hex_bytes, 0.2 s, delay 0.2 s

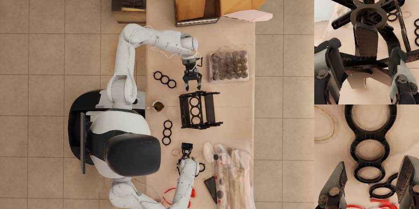R 147 1969 -355, 0 100 1, 99 0 -10, 66. L 168 1707 91, 16 26 -95, -96 27 -9, 57. Camera 2010, -2 100 0, 100 2 0

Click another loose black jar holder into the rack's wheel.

8027FF86C8008008007237FA7F986B800800800863
